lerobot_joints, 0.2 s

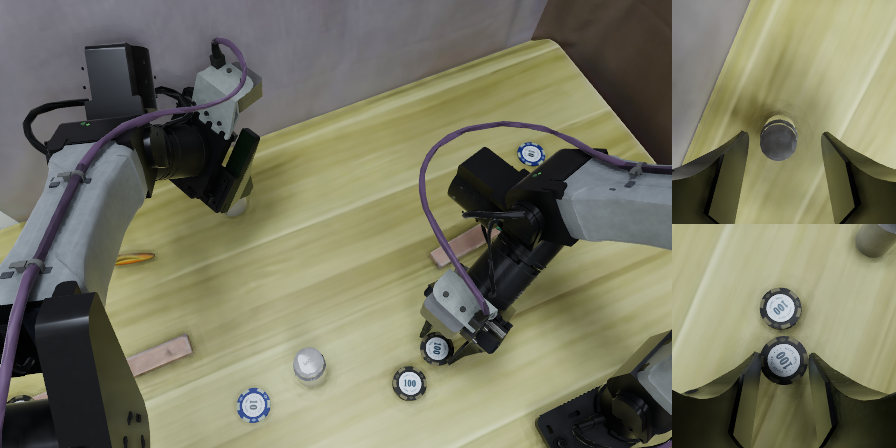R joints 16 86 38 -50 -54 -99, 151 -96 47, -29 76 -58, 93 36 0, 39. L joints -16 118 91 -30 32 39, 449 54 85, 28 -63 -72, -91 -42 2, 60. Camera 56 80 702, 40 -18 -90, -41 -91 0
{"right_j1.pos": 15.7, "right_j2.pos": 85.5, "right_j3.pos": 38.0, "right_j4.pos": -49.6, "right_j5.pos": -54.0, "right_j6.pos": -99.0, "right_grip.pos": 45, "left_j1.pos": -16.1, "left_j2.pos": 118.4, "left_j3.pos": 90.6, "left_j4.pos": -30.4, "left_j5.pos": 32.2, "left_j6.pos": 39.4, "left_grip.pos": 69}

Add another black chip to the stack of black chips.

{"right_j1.pos": 15.9, "right_j2.pos": 85.7, "right_j3.pos": 37.7, "right_j4.pos": -49.8, "right_j5.pos": -56.1, "right_j6.pos": -99.1, "right_grip.pos": 30, "left_j1.pos": -16.1, "left_j2.pos": 118.4, "left_j3.pos": 90.6, "left_j4.pos": -30.4, "left_j5.pos": 32.2, "left_j6.pos": 39.4, "left_grip.pos": 69}
